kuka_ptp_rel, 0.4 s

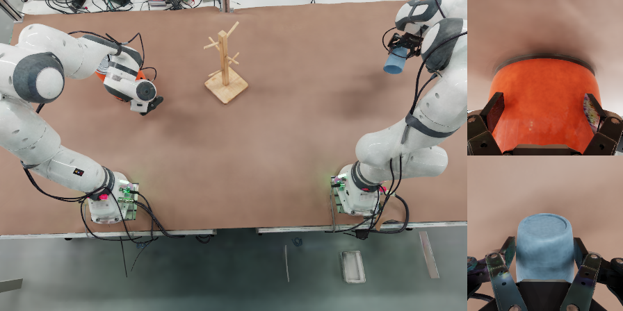R joints -15 16 -10 -120 5 140 -1, 545 -769 138, 4 -2 -100, -43 -90 0, 69. L joints -24 10 2 -149 93 144 31, 457 452 60, 51 44 -74, -66 75 -1, 84. Camera -248 -16 1137, 32 1 -95, -3 -100 -2

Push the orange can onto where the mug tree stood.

R: PTP_REL {A1 1.37, A2 -6.87, A3 2.95, A4 -9.84, A5 0.86, A6 9.50, A7 -5.99}
R: GRIP(28.2)
L: PTP_REL {A1 4.12, A2 3.27, A3 3.18, A4 5.26, A5 5.21, A6 4.00, A7 2.28}
L: GRIP(83.3)
